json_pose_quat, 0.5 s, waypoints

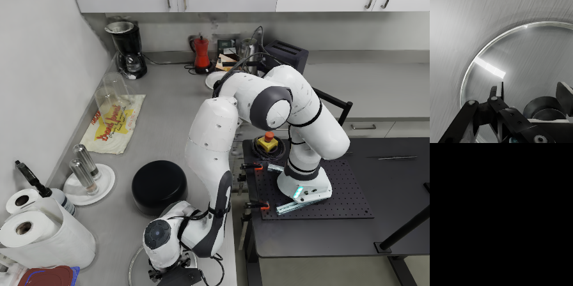R 490 342 50, 0 0 -100, 91 41 1, 65. Camera 349 607 1000, -1 -68 -73, -100 2 0
{"arm": {"position": [0.490, 0.342, 0.050], "rotation": [0.001, 0.544, 0.839, 0.003], "gripper": 0.065}}

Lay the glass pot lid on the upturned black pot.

{"arm": {"position": [0.526, 0.321, 0.052], "rotation": [0.000, 0.543, 0.840, -0.001], "gripper": 0.066}}
